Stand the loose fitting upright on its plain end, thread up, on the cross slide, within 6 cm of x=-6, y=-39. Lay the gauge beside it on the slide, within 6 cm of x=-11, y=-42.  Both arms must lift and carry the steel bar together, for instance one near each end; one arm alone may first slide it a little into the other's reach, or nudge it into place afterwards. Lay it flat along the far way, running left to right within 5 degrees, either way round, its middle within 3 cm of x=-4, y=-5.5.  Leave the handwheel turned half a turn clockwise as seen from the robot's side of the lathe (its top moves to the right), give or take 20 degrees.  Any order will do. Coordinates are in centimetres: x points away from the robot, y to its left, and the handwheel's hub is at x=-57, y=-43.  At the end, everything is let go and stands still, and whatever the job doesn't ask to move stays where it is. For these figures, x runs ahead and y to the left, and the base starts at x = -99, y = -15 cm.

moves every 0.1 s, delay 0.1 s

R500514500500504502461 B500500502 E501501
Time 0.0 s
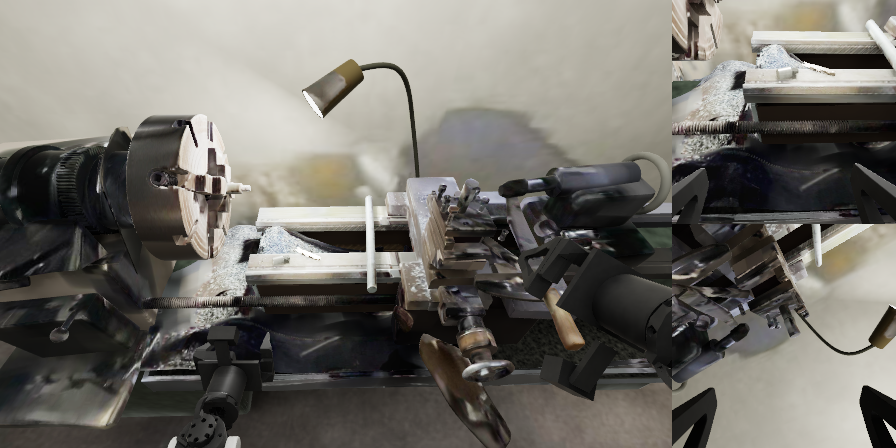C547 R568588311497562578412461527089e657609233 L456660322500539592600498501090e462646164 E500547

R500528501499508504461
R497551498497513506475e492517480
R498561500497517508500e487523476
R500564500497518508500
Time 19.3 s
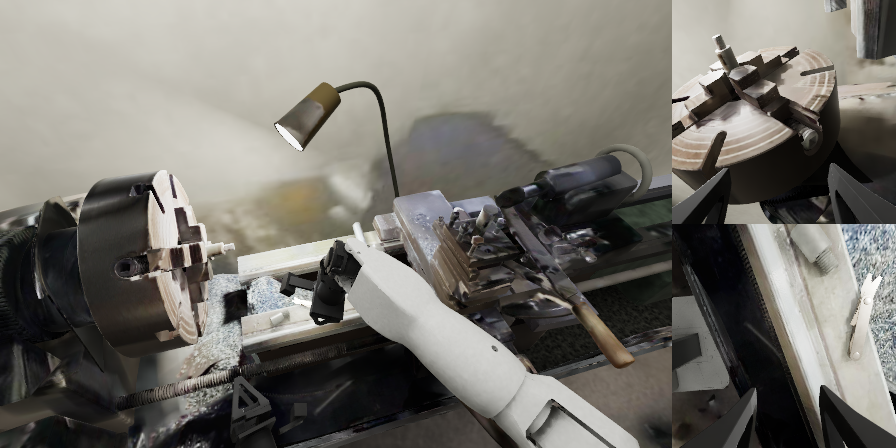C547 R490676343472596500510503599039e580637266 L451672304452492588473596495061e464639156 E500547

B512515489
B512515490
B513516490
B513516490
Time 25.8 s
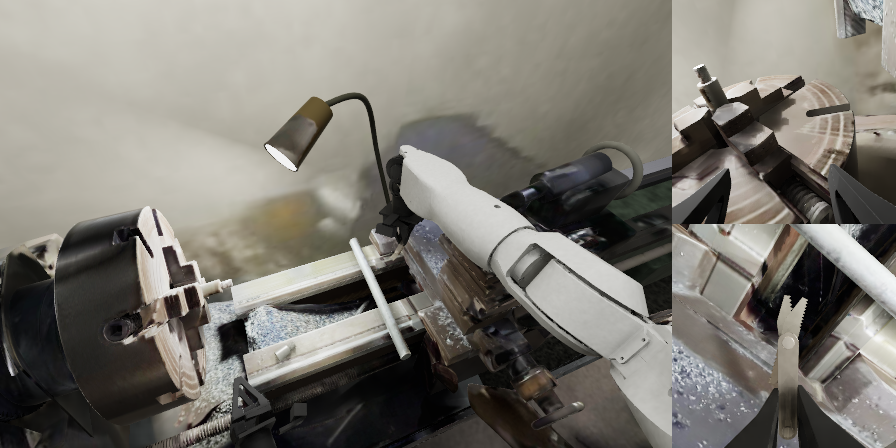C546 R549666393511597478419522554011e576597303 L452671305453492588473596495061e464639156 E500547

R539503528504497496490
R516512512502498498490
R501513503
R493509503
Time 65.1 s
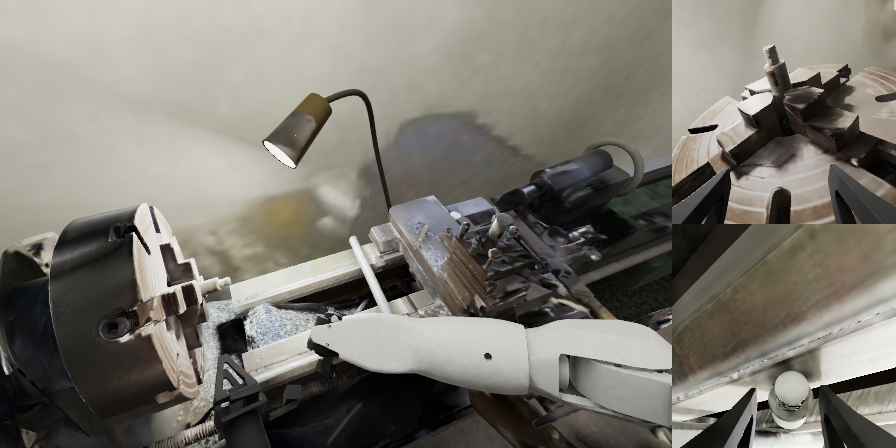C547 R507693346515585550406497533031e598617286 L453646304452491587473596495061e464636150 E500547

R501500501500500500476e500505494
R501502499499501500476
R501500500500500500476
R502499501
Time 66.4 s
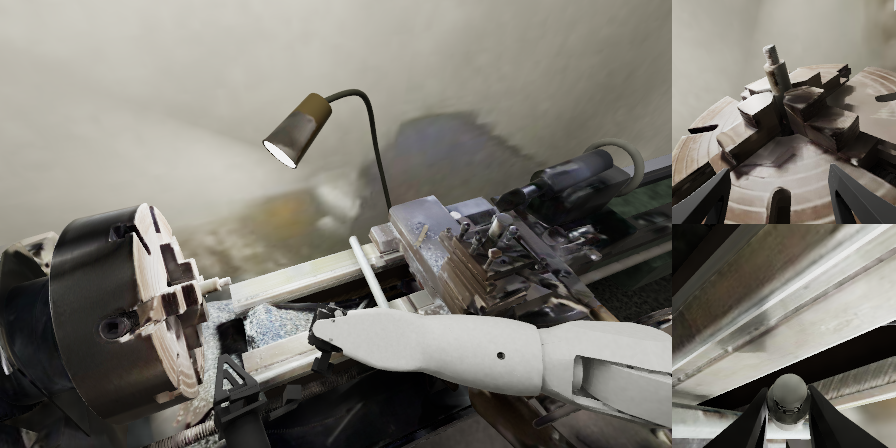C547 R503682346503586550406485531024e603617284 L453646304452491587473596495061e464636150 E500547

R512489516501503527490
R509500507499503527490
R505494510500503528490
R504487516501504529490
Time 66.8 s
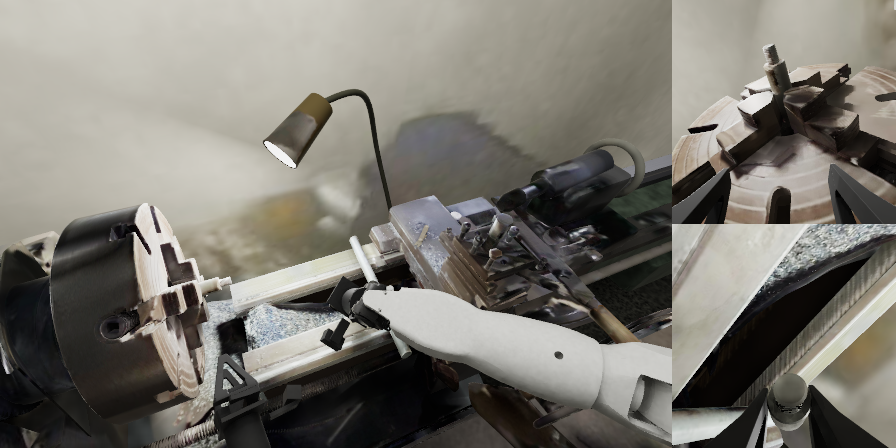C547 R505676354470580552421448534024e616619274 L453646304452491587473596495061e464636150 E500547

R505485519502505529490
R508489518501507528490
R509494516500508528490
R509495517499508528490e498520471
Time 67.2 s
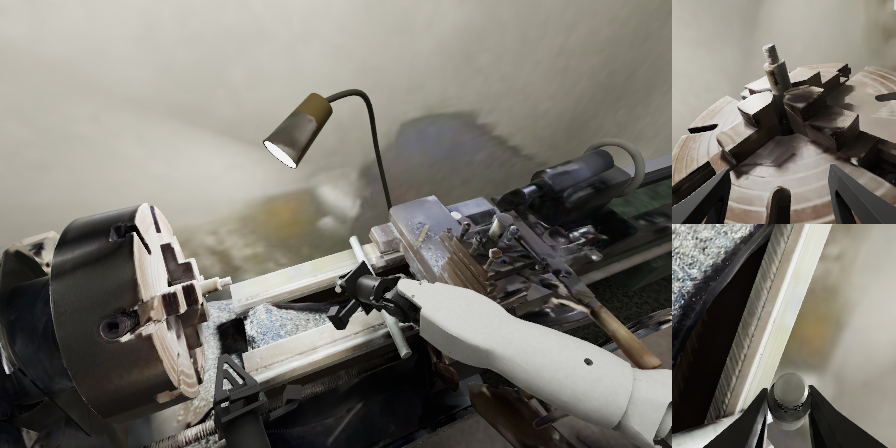C547 R505668362443558558454419536024e621624264 L453646304452491587473596495061e464636150 E500547

R511494519500509527490e493521473
R510494519499511527490
R505494517498511528490
R504491517499512528490
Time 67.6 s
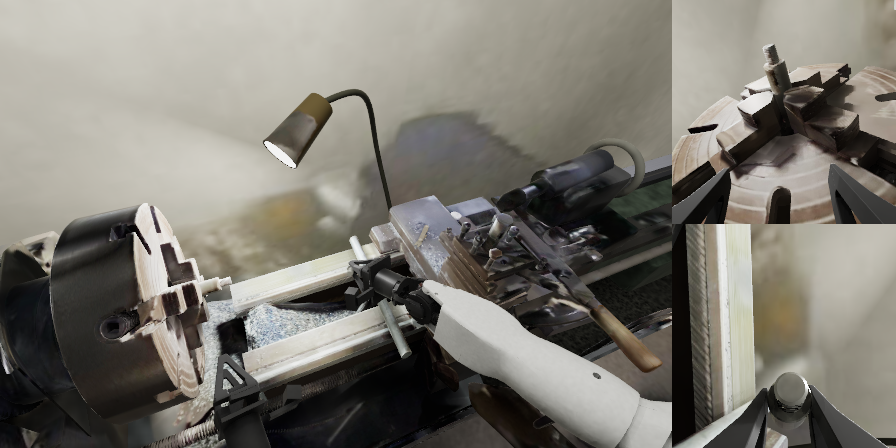C547 R511665371434534567493409540024e619631255 L453646304452491587473596495061e464636150 E500547

R508491520499513527490
R511492521497514526490
R512492522496515526490
R514492523496517525490
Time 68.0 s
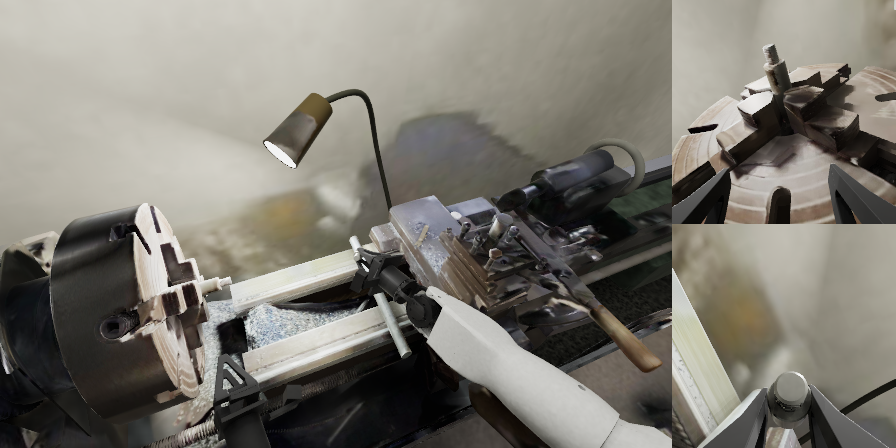C547 R515662379438514577530414540024e612637249 L453646304452491587473596495061e464636150 E500547

R513492523496518525490e461518487
R514494523494518524490e458517489
R515495522493518524490
R516497522492519522490
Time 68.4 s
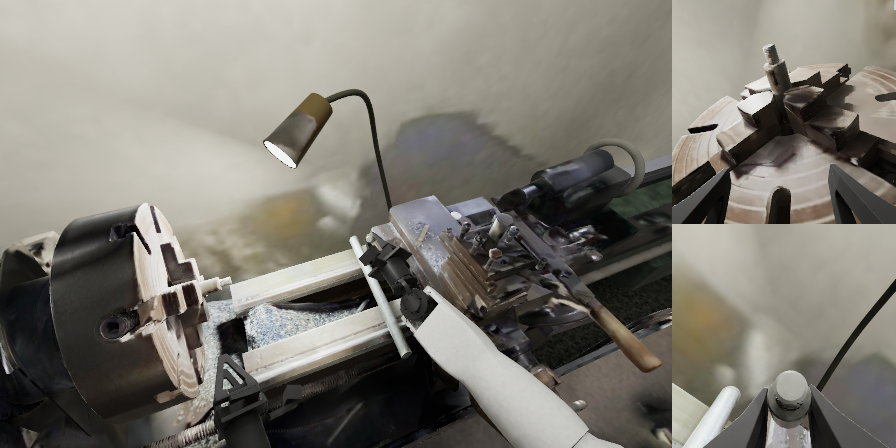C547 R525659390460501592571436531024e597644245 L453646304452491587473596495061e464636150 E500547

R520496524491521521490
R521494524490521520490
R520493524490520519490
R520495524488520518490
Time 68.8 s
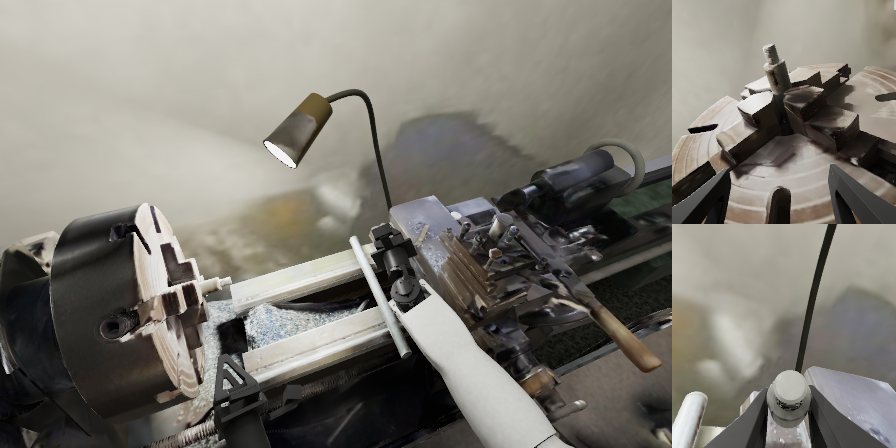C547 R535660400488507599592463513024e582647245 L453646304452491588473596495061e464636150 E500547

R522495526487520518490
R523493527487521517490
R523491527487521516490
R521493527486520516490
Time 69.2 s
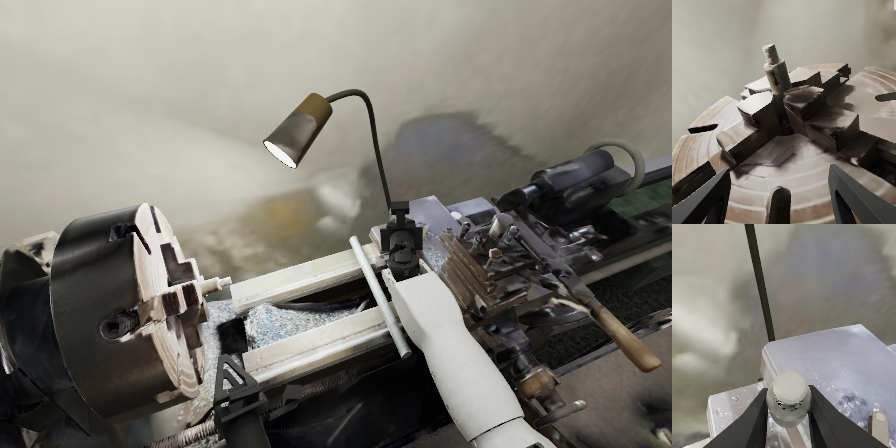C547 R547662409515528595598486488024e566645252 L453646304452491588473596495061e464636150 E500547

R521494527485519515490
R516500523488515511490
R510505519491511508490e492478532
R503510510495505505490e504488518
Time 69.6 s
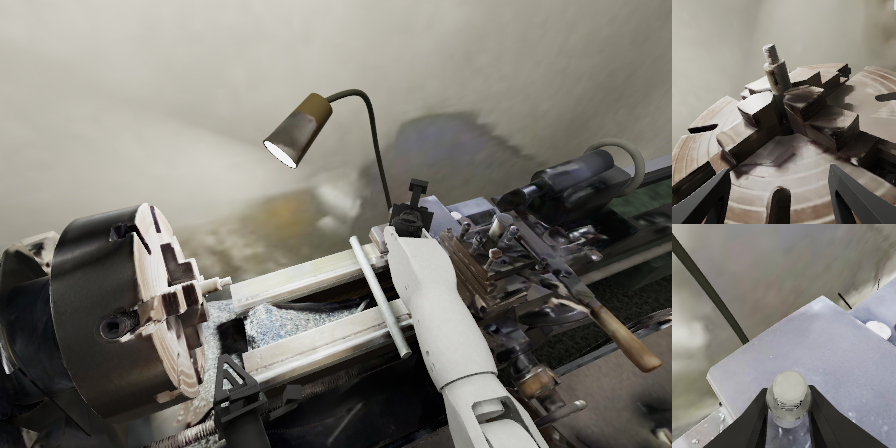C547 R557663417531550581594500465024e554637264 L453646304452491588473596495061e464636150 E500547

R503511505
R507508501
R507507501
R504503501e509500501
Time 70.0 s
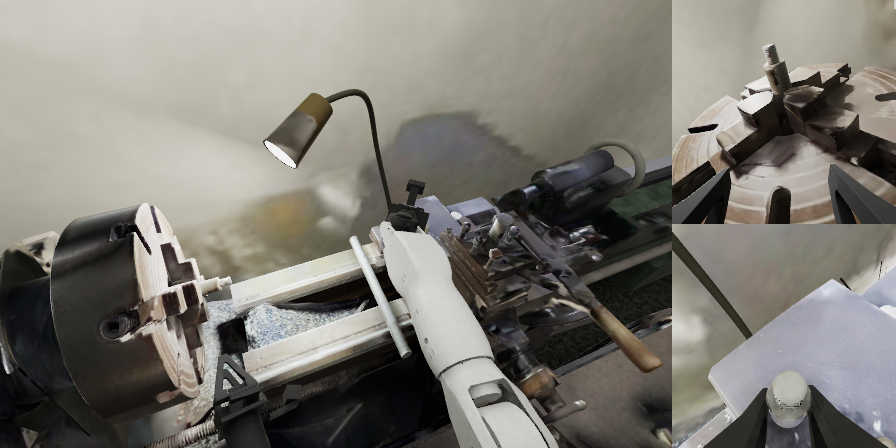C547 R556668419531553579593502463025e555635268 L453646304452491588473596495061e464636150 E500547

R503501500e509500501
R506501500
R505500500
R504500500
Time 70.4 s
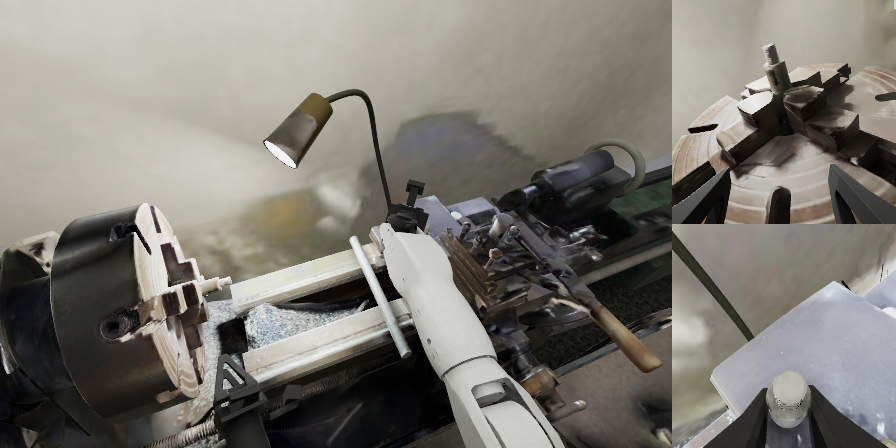C547 R555668419530552580593502463025e557635269 L453646304452491588473596495061e464636150 E500547

R504500500
R504500500
R503500500
R502500500
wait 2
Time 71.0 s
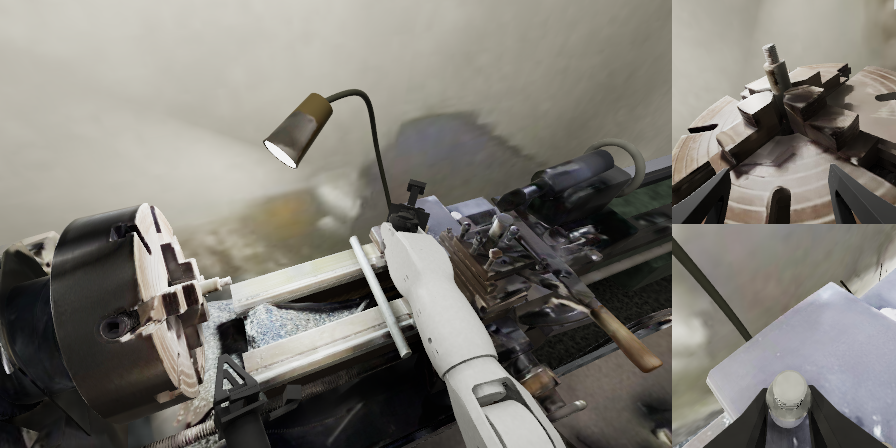C547 R556668419531552579593502463025e557635269 L453646304452491588473596495061e464636150 E500547

hold
R501500500500500500521
R501500500500500500521
R500499500500500500518
R499497500
R498497500
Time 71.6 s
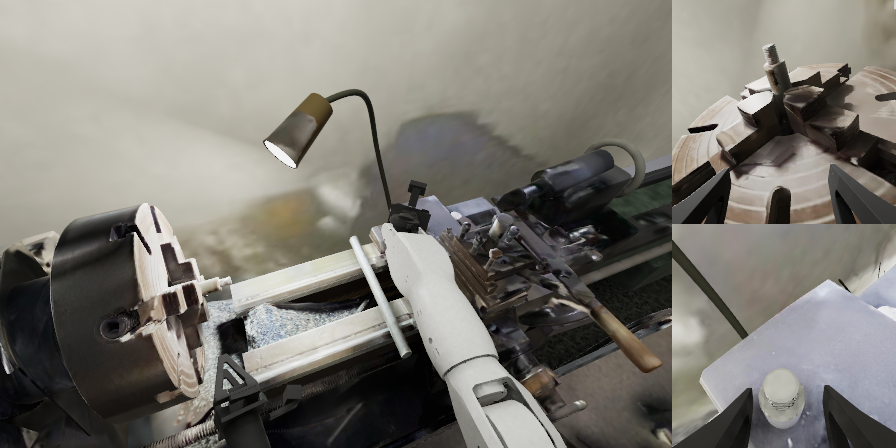C547 R557668419531553579593502462044e557635269 L453646304452491588473596495061e464636150 E500547

R498497500
R498497501
R494490492
R491484483
R481477470500497501500 Le517498499
R472477461498493502500 Le520497499
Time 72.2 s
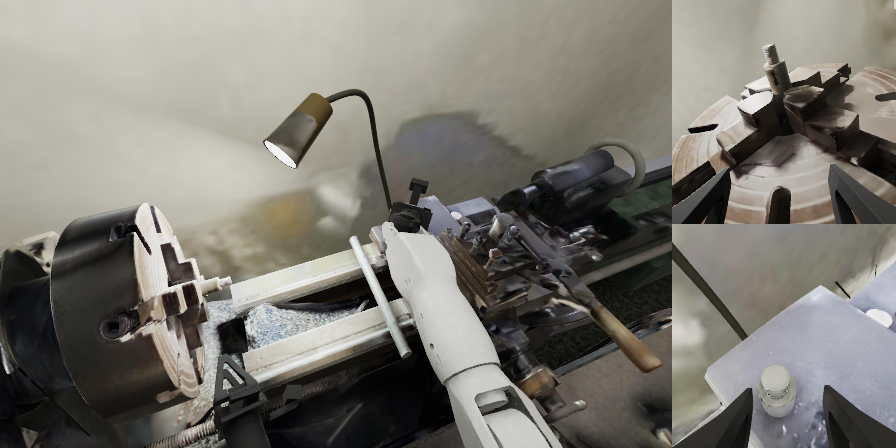C547 R557664415532553579593501462044e557637265 L453646304453491588473596495061e465636150 E500547

R455486459494483506500e510518467
R442495461490475509500e518514476 L502499499
R444498463489472509500 L505507511496503501500
R458497465489474508500 L510516523493507502500
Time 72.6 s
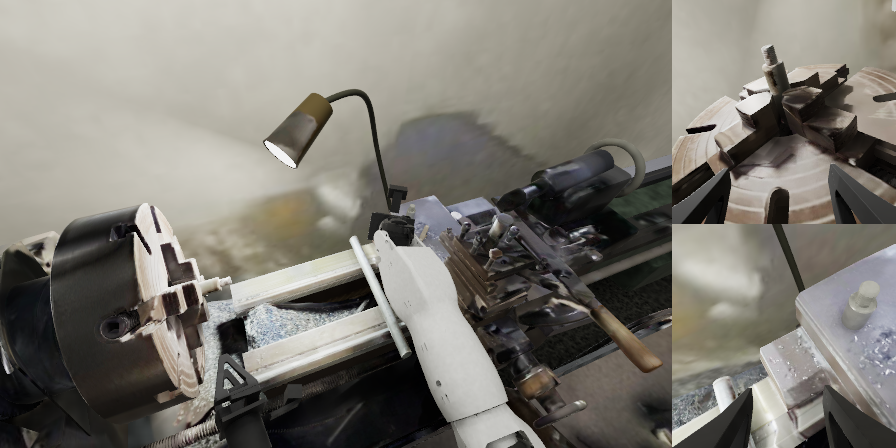C547 R535660399504564577599508489044e560643255 L453646304453493588473596493061e469636150 E500547

R457498462488473507517 L517525540488511503500
R454499459487473506517e577488520 L522530551485514505500
R458501452485470505510e601473535 L526529556484516506500
R463500444483466504500e612456548 L526527557483517506500
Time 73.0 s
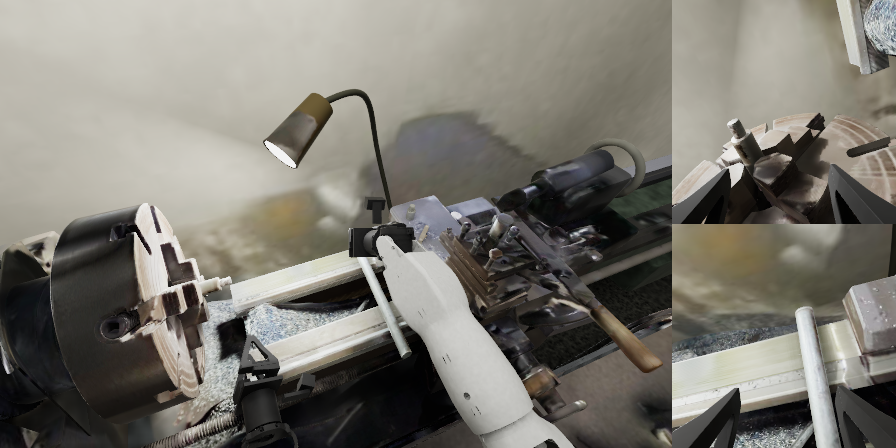C547 R518661387476573565597518516059e571645253 L460657317465507593469593481061e465641159 E500547

R477507426480466499500e620443549 L526521553485516506500e474520554
R487510435483473497500e603445543 L516509536491510504500
R496521417479472493500e604435542 L516508535491509504500
R507520431483479493500e587440536 L512510524491507503500
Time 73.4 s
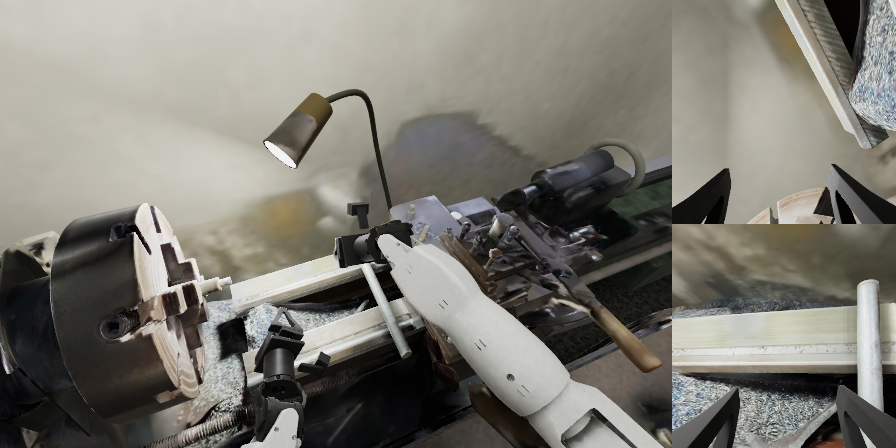C547 R507660374459578548590524538060e594636263 L471667337485527595456584469061e456649179 E500547

R534525430485489485500e580451518 L519511531490510504500
R538519449490495486500e563459513 L515503527492508504500
R550522447493501481500e554470499 L517508532490509505500
R538514466497502486500e536478499 L515505528492508504500
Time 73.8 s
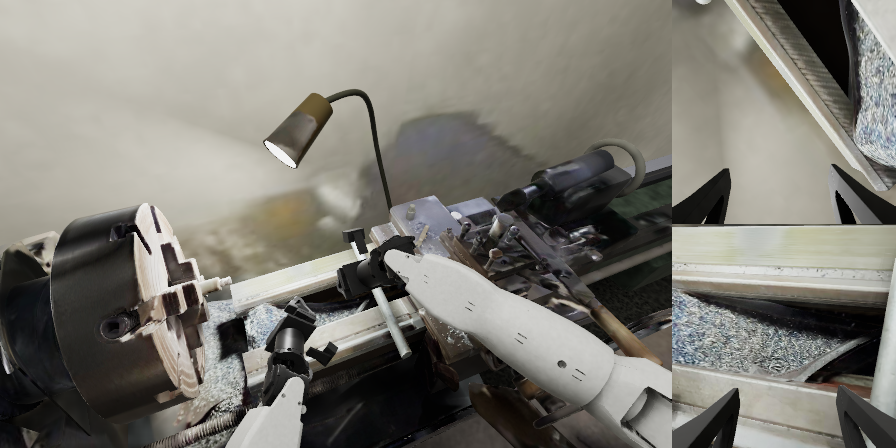C547 R510666358462587533587520546060e612626269 L477672346493539592448577463061e454652190 E500547

R535509477502506488500 L519506531490509504500
R521502493503506492500 L517502528491508504500
R521504483503507490500e531432541 L520502532490509504500
R512505485501505494500e528427548 L518501529491508504500
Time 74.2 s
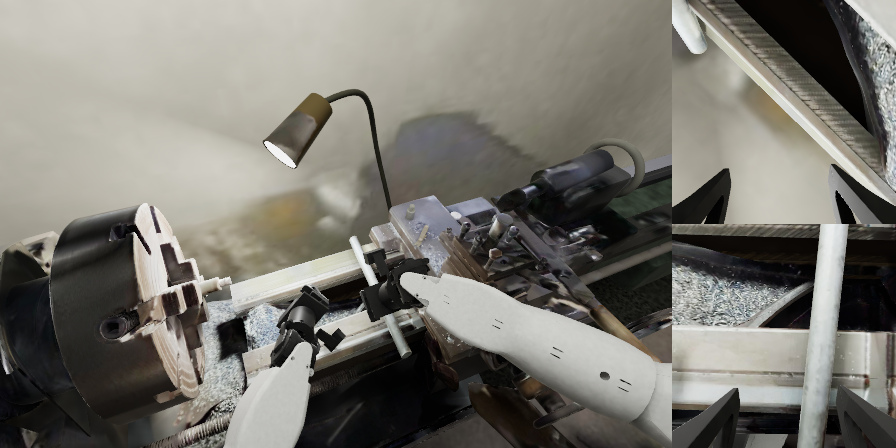C547 R526672347484593534592502538060e624619268 L485676357502554584438567459061e453654207 E500547

R527505488503508489500e529397565 L521500532490509505500e500497549
R533498497505509490500e526408555 L519497528490508504500e501495545
R545500498506512487500e519385567 L524498531489509505500
R541501496505511488500e515398557 L520495530491508505500
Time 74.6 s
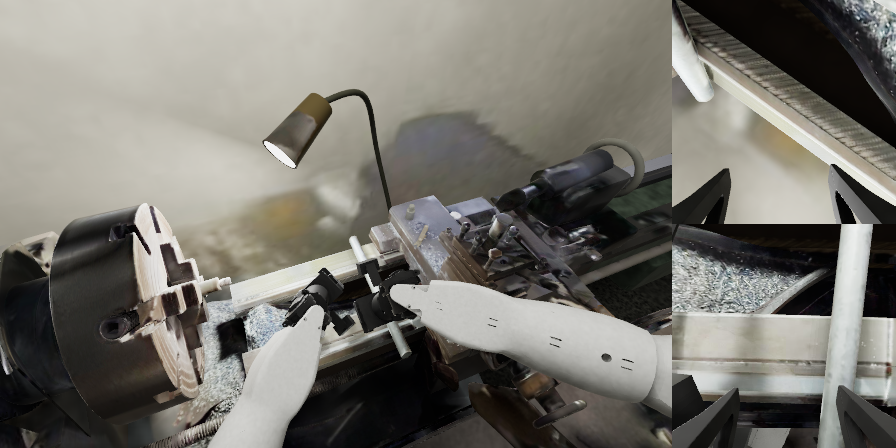C547 R524674343487593534593499538060e627609276 L494679367508567574428555458061e454653224 E500547

R538502496504509489500e512412547 L523494531490509505500
R538500499504509491500e510425538 L525493527491509504500
R536498503504508492500e509438529 L527494528490509504500
R531496505503507494500e507451521 L524492527490508505500
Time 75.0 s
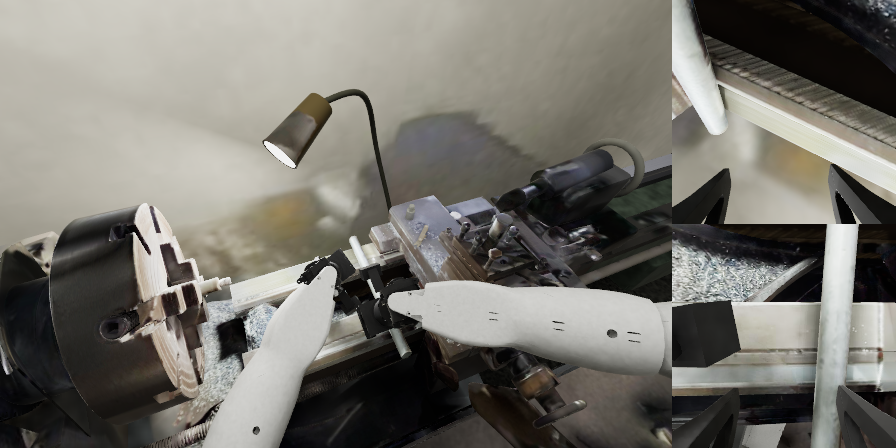C547 R527676341493593535594494534060e629596284 L502679377511578562419543460061e459649242 E500547

R522494506503505496500e505465514 L530489533488511507500
R511492506502502498500e503480508 L538485538486513508500
R501493504 L536485535487512507500e520462565
R496496500 L533483532488511506500e515460561
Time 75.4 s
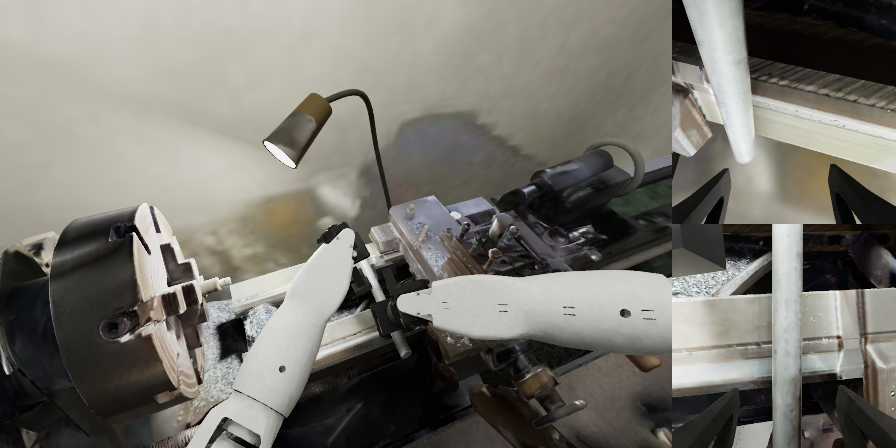C547 R535675343500593538595489529060e631586289 L511678387510588547411529465061e467641260 E500547

R497499498 L521486522493507504500e508471542
R497500497 L507490515496503503500e504482524
R497500497 L501493507
R497500497
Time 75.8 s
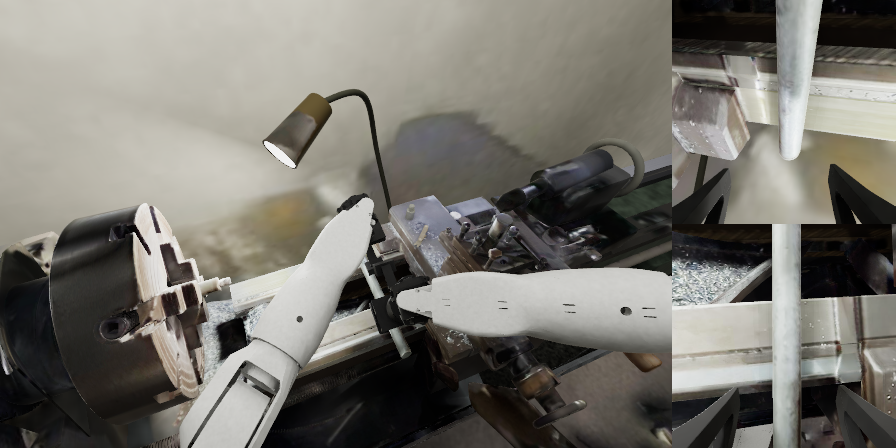C547 R535674343499592538595489529060e631585289 L519672394510591539407523471061e471633273 E500547

R497500496 L499505497
R498499497 L500503498
R498499498
R498499499
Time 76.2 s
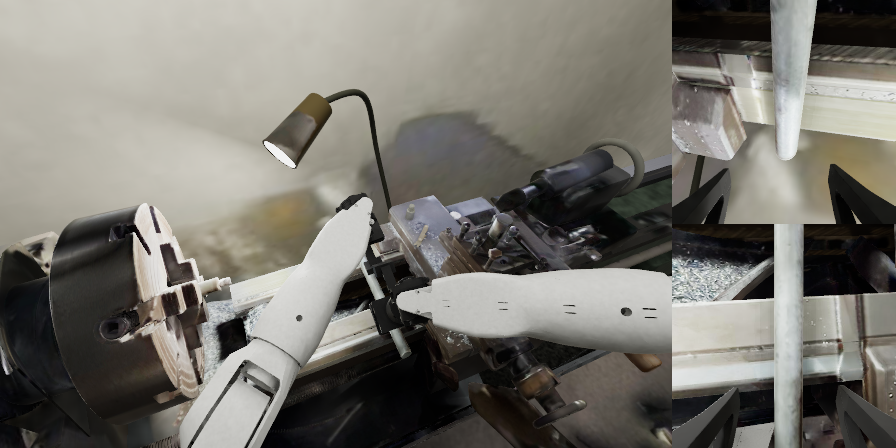C547 R535674343499592538595489529060e630585289 L519673394509592539407522471061e471632274 E500547

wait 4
R500510502500501500500 L500513502500501500500
R499521505500502500500 L499526506
R500526507e493531488 L496533508500501501500
R498525505e494536484 L495531511e490488514
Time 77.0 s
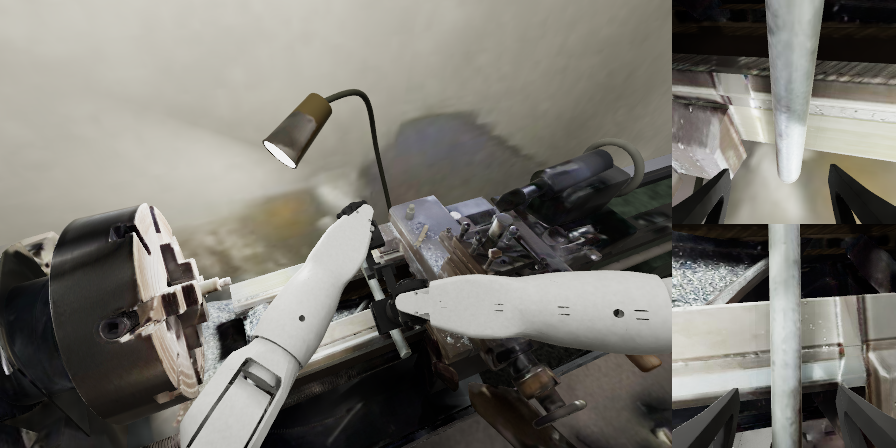C547 R535679344500592539596489527060e630588289 L520681394511592537407523473061e470632274 E500547

R500523502e495532484 L496520512e491487515
R503523499 L494508514
R501518499 L495503513
R498511503e495515493 L501504509
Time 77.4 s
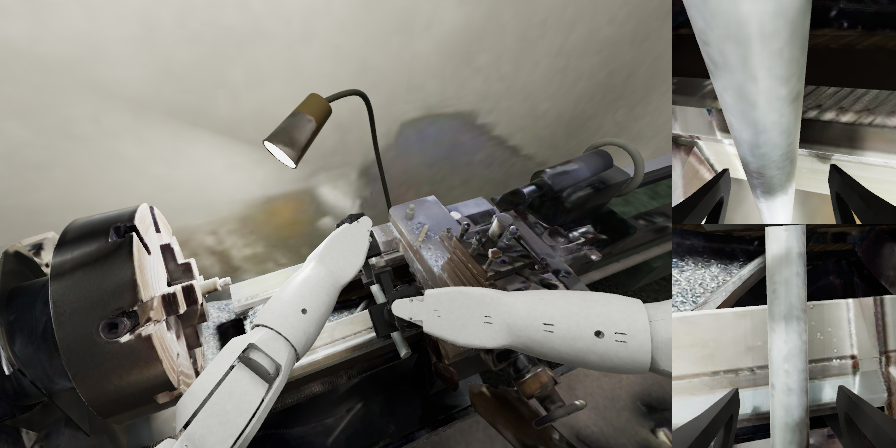C547 R535687345500593538596489527060e628598284 L519691397511592537406522473061e469629278 E500547

R497506505501500500484e496516492 L501505506501500500484
R500508501500501500484 L503503504501501500484
R501509495498500500460 L503501503501500500460
R500503499499500500460 L502499501500500500460e497496503
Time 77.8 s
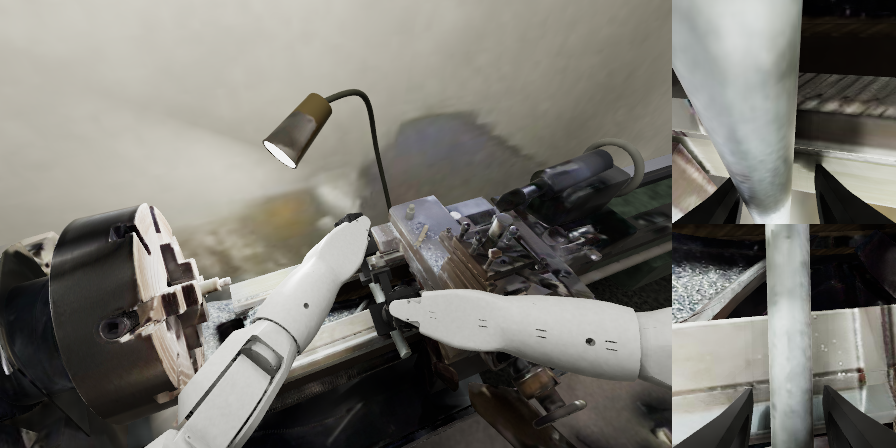C547 R535689347500592539596489527037e627602282 L519693399511592538406523473037e469627280 E500547

R500499501500500500470 L500498501500500501471e496496503
R500499501500500499472 L499499500500500501474
R500499501500500500472 L498498501500500501474
R500499501500500500472 L500498501500500501474
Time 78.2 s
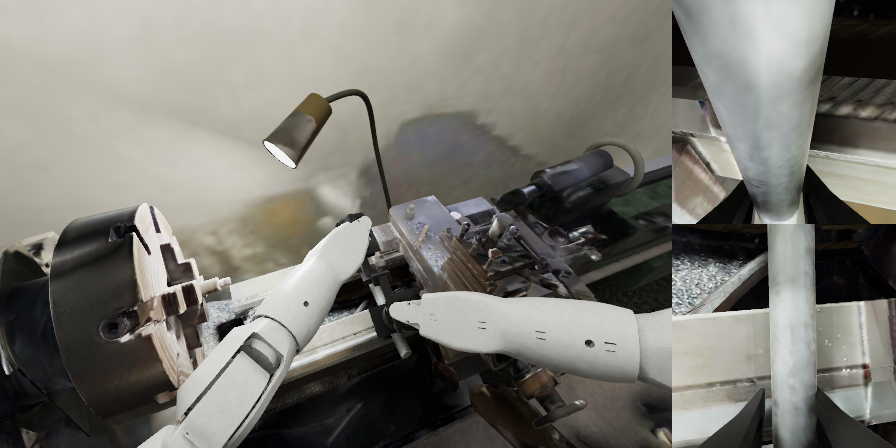C547 R535690347500592538596489527028e627602282 L519693400511592538407523473028e469627281 E500547

R499491505 L499490504
R499482508 L497482507
R499484507e500499500 L497485506
R501487510e500500499 L499487507
R501489510504500499490 L500486508
R501489510504500499490 L500486508503500500490
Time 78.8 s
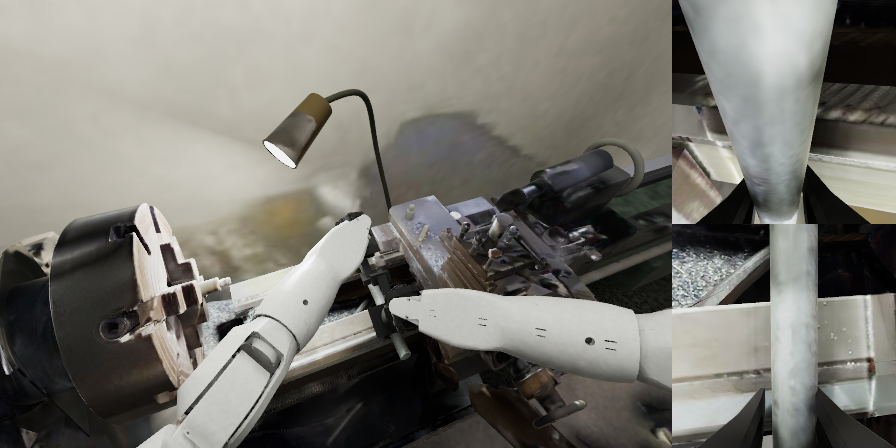C547 R534689345499594534596491528028e626603282 L519693398511593535406522472028e469626281 E500547

R500489510503500499490 L500486508503500500490
R500488510503500499490 L501486508
R501488510503501499490 L501486509
R501488510503501499490 L501486509
R501488510503500499490 L501487508
R501489510503500499490 L501487508
R501488511503501499490 L500487508
R500488511503501499490 L501487508
R501488510503501499490 L501487508
R502489510503501499490 L501487508
R502489511503501499490 L501487508
R502488510503500499490 L500487508
R502489510503501499490 L501488507
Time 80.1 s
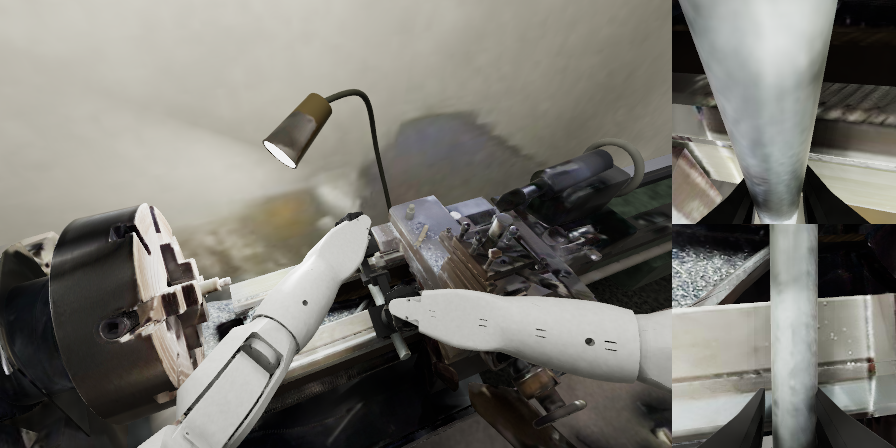C547 R534689346499594535596491528028e626603282 L519693398511593536406522472028e468627281 E500547

R501489510503501499490 L500490506
R501489510503500499490 L501490506
R502489510503500499490 L500490506
R502489510503501499490 L501491505
R501489509 L501492505
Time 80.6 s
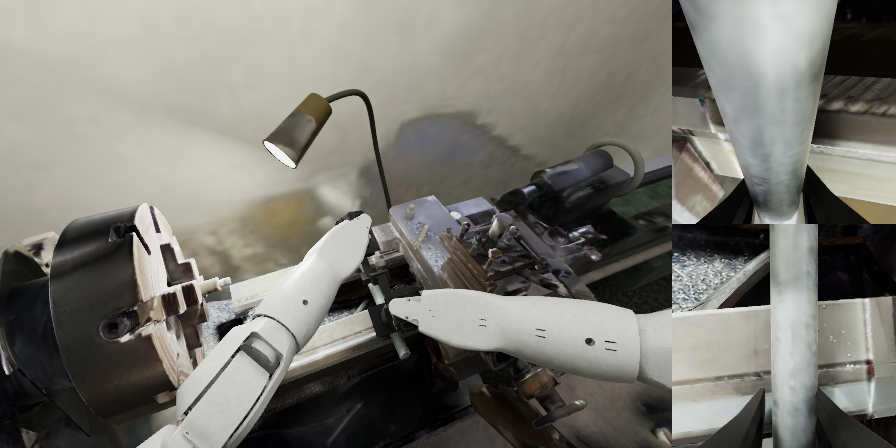C547 R534688346499594535596491527028e626603282 L519692399511593536406522473028e468626281 E500547

R501490509 L501492504
R501490509 L501493504
R501490509 L501492505
R502490509 L501493504
R502490509 L500493504
R502491508 L500494504
R502491508 L501494503
R502491508 L500494503
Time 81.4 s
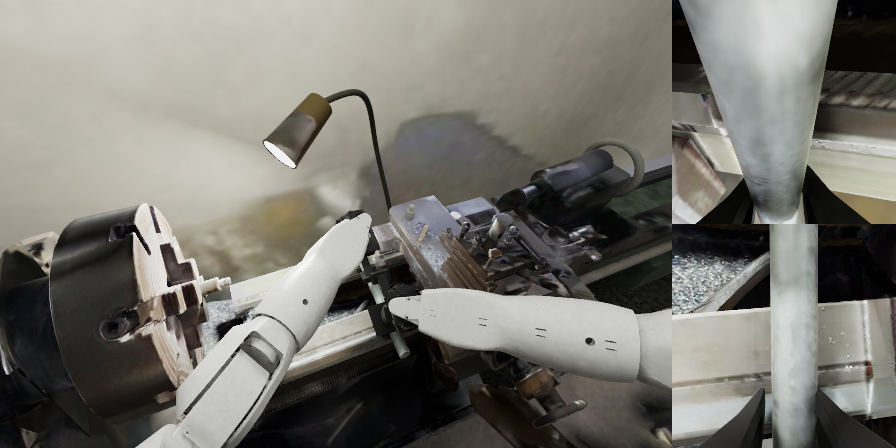C547 R534688346499593536596490527028e626603282 L519691399511592537406522473028e468626281 E500547

R501492507 L500495503
R501494505 L500496502
R501495504 L500497501
R501496503
